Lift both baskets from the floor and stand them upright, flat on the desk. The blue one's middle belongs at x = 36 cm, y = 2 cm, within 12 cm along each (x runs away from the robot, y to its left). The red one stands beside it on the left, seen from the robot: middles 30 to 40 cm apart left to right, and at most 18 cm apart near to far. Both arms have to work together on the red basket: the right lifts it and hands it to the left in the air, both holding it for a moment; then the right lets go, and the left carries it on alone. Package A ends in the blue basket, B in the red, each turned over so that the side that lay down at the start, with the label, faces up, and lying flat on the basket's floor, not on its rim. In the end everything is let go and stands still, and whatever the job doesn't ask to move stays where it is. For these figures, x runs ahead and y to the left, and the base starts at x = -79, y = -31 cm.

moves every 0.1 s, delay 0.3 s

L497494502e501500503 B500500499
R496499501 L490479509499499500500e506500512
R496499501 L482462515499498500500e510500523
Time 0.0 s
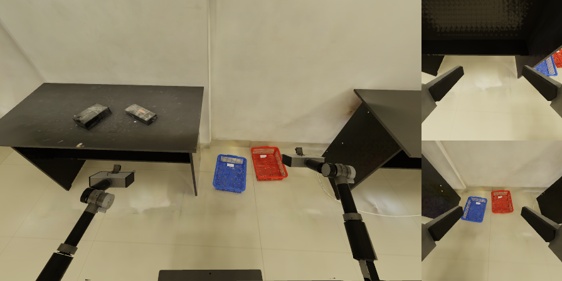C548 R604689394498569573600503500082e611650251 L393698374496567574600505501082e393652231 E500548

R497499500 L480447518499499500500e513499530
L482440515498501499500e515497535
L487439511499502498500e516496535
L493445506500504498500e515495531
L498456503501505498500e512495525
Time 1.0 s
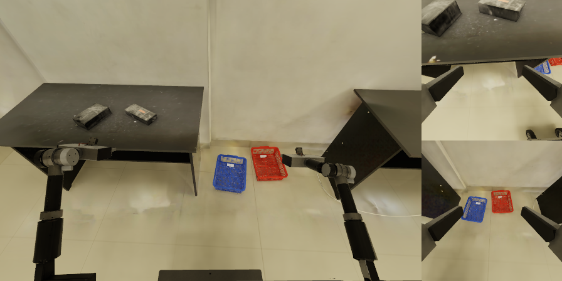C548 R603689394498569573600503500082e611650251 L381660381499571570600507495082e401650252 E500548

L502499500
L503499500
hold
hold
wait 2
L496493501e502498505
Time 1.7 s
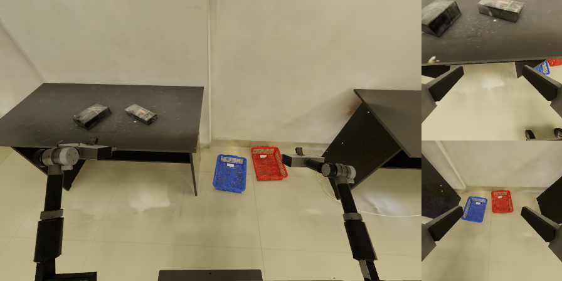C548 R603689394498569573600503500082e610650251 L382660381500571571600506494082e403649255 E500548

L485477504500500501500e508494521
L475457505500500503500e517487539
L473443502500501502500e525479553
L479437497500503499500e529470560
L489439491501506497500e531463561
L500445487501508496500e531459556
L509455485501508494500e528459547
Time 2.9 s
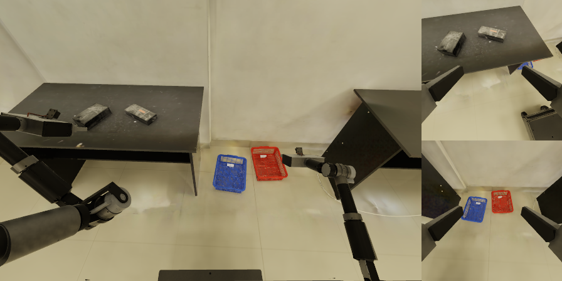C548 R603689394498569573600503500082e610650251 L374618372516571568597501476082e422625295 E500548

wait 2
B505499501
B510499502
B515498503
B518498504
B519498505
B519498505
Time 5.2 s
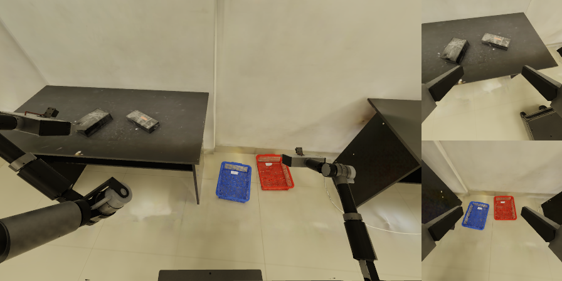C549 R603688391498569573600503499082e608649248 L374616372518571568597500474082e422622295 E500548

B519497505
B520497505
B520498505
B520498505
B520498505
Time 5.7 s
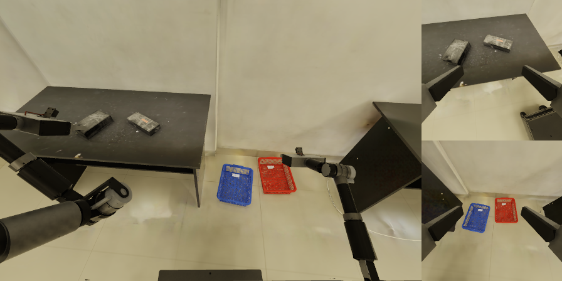C549 R603690395498569573600503499082e609652252 L374618375518571568597500475082e422624298 E500548

B519497505
B519497505
B519497505
B520497505
B520498505
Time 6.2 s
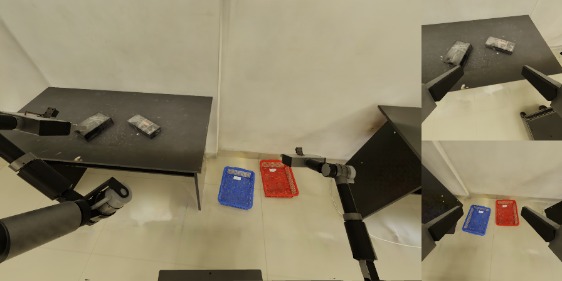C548 R605690394499569573600503499082e610651251 L376618375518571568597500474082e423623298 E500548

B520497505
B520497505
B519497506
B519497506
B519498505
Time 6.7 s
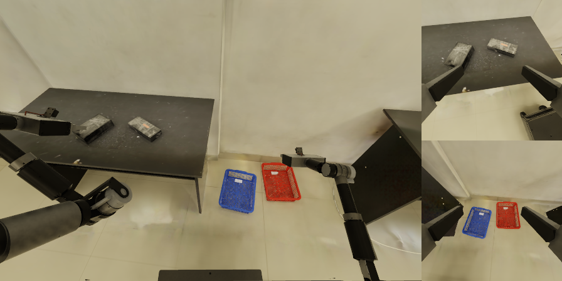C548 R599687395498569573600503500082e606648252 L371615374517571568597500475082e419620298 E500548

B519498505
B520498505
B520498505
B520498505
B520497505
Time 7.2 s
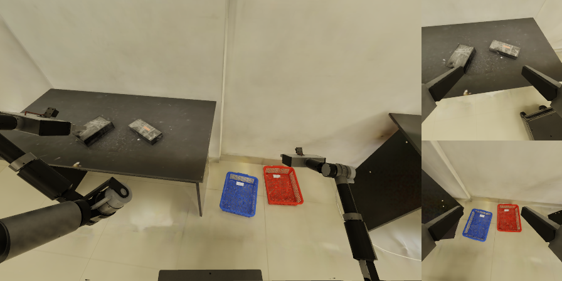C548 R604686390499569573600503499082e609647247 L375614371518571568597500474082e423620294 E500548

B519497505
B519497505
B519498505
B520498505
B520498505
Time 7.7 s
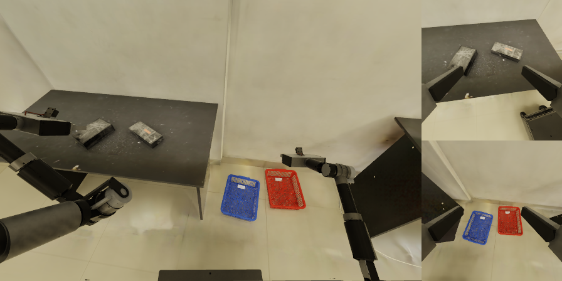C548 R604691393499569573600503499082e610652250 L375619374518571568597500474082e423625297 E500548

B520498505
B520498505
B519498505
B519498506
B519498506
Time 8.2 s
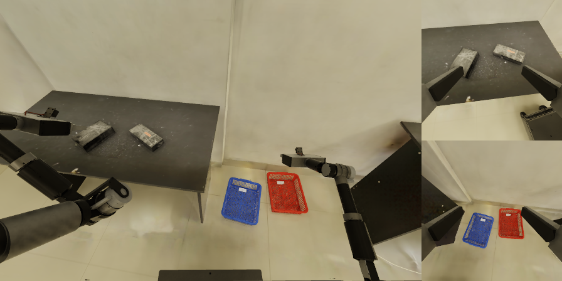C549 R603692394498569573600503500082e610653251 L375620372517571568597500475082e423626296 E500548

B520498505
B520498505
B520498505
B520498505
B519498505
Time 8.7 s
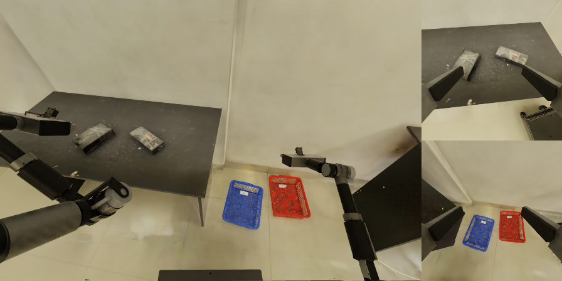C548 R601687398499569573600503499082e606648255 L372615379518571568597500474082e420620302 E500548

B519499505
B519499505
B520499505
B520499505
B520499505
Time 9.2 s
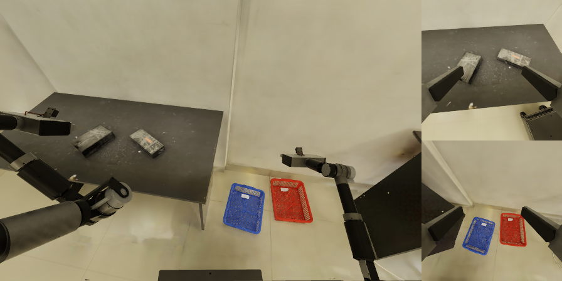C549 R601692392498569573600503500082e608654249 L372620370517571568597500475082e421626294 E500548

B520499506
B520499505
B520499505
B520499505
B519499505
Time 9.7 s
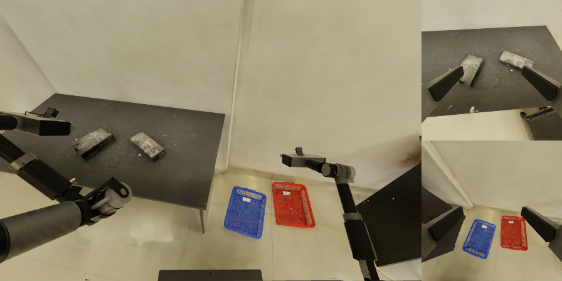C549 R600689395498569573600503500082e608651252 L372617372517571568597500476082e421623296 E500548

B519499505
B519499505
B520499505
B520499506
B520499506
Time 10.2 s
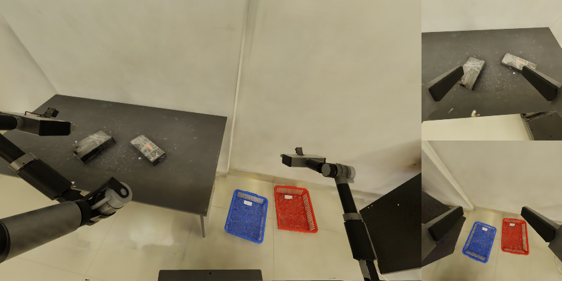C548 R602690394498569573600503500082e608651251 L373618373517571568597500475082e422623297 E500548

B520499505
B520499505
B520499505
B520499505
B520499505
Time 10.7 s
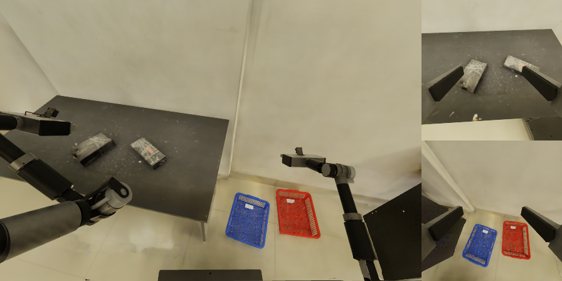C548 R603691397498569573600503500082e610652254 L375619376517571568597500475082e423624299 E500548

B519499505
B514500504
B509500503
B505501501
hold
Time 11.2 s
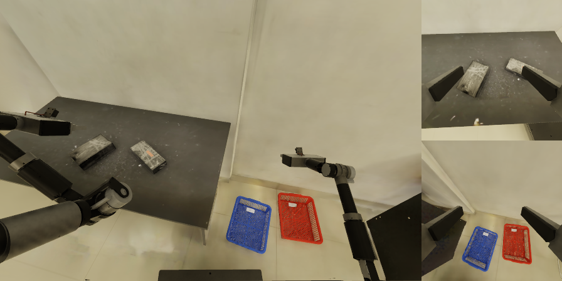C548 R603690395498569573600503500082e609652251 L374618374518571568597500475082e422624297 E500548

hold
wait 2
L500501503e500500500
L500504512499502502500e496499502
L500509523498505503500e491498504
L501514532497507503500e486497507
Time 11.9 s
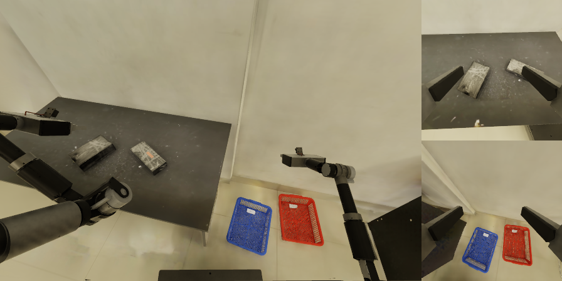C548 R602692394498569573600503499082e608654251 L373621375518571568597500475082e420626298 E500548

L502519537496509504500e482495509
L502524541495510504500e480494510
L502530542494510504500e477493511
L502535539494510504500e476492510
L502539534493510504500e476492510
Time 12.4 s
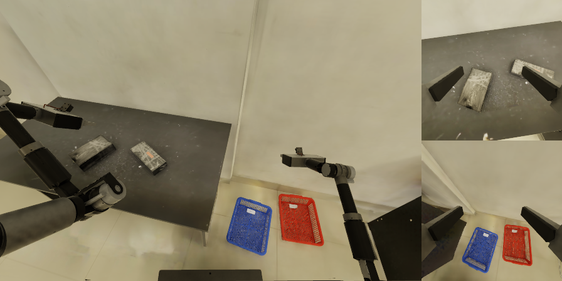C548 R602692394498569573600503499082e608654251 L374630392522577560592504461082e413624301 E500548

L501542529493509503500e476490510
L499543523493508503500e477490509
L498542516493507502500e479491507
L498538510494505501500e481491506
L497532505495504501500e485493505
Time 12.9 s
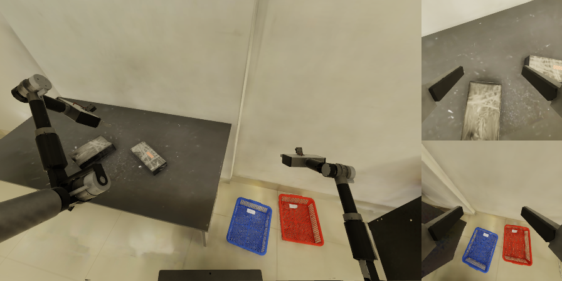C548 R602692394498569573600503500082e608654251 L375652410527585546583504444082e402620306 E500548

L497524502496503501500e488494504
L497513501497502501500e492496503
L498504501e497497501
hold
hold
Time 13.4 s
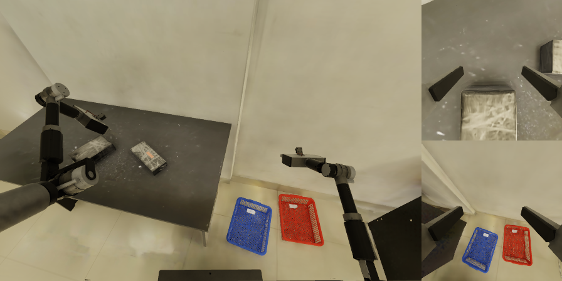C548 R602692394498569573600503500082e608654251 L374667413528589536579500438082e394616309 E500548

hold
hold
L501505503500499500487
L502510506500498500487
L501512506500497500500
L501509505
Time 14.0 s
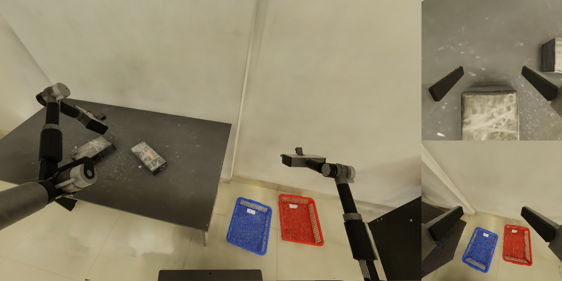C548 R602692394498569573600503500082e608654251 L374668414528589536579500438073e394616309 E500548

L501510502
L500513500
L500514499
L500514499
L500514500
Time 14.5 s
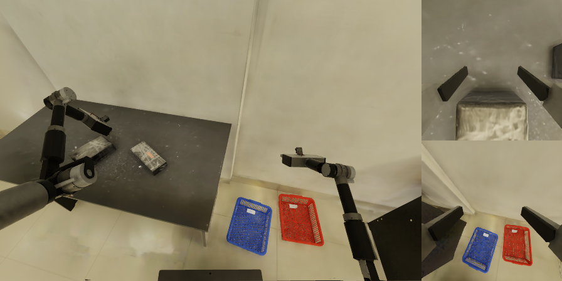C548 R602692394498569573600503500082e608654251 L374674417527589538581501441070e393616309 E500548

L500508500
L500508499
L500512500
L500514499
L500510499
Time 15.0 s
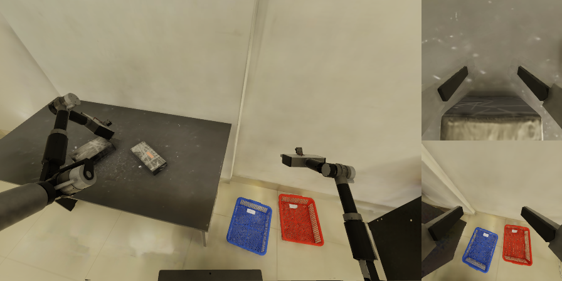C548 R602692394498569573600503500082e608654251 L374680417527589538581501441070e393617308 E500548

L496504495
L493500490
L492500488
L492501489
L495501493
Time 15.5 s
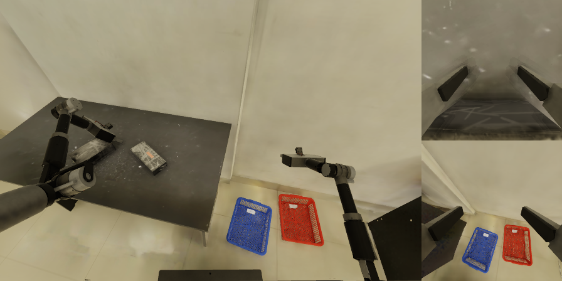C548 R602692394498569573600503500082e608654251 L373684415527589538580501441070e392618307 E500548

L494500493
L492500490
L492501489
L492501488
L492501488
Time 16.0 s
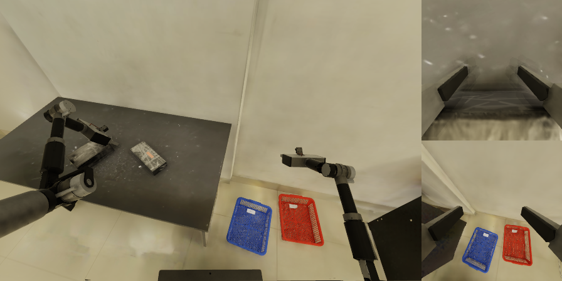C548 R602692394498569573600503500082e608654251 L370683410527589538580501440070e392622304 E500548

L493501491
L493501491
L492500490
L492500489
L492501488500501500500
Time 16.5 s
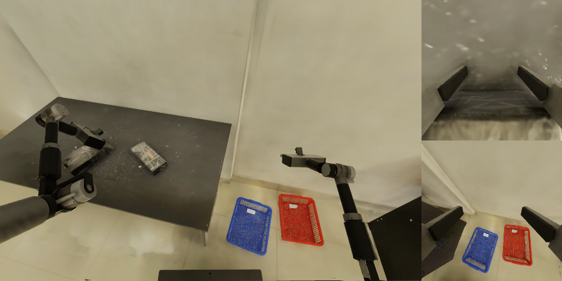C548 R602692394498569573600503500082e608654251 L366684405527589538580501440070e392625300 E500548

L492501489
L493501491
L493500491
L492500490
L491501489
